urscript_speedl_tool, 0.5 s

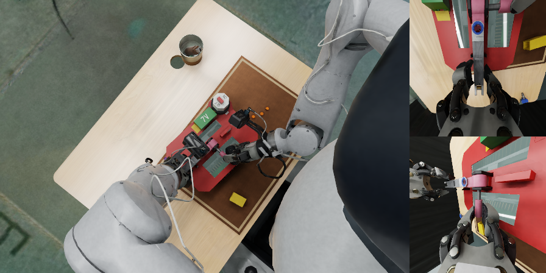R 66 1020 117, -81 57 -15, 46 77 45, 15. L -55 1005 83, 25 93 27, 69 2 -72, 21. Camera 1109, 0 98 17, 100 0 0

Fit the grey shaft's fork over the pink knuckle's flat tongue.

speedl(in_tool([0.003, 0.000, 0.001, 0.01, 0.02, -0.03]), a=5) # right
rq_move(255) # right
speedl(in_tool([-0.013, 0.002, 0.018, 0.01, 0.17, 0.00]), a=5) # left
rq_move(255) # left
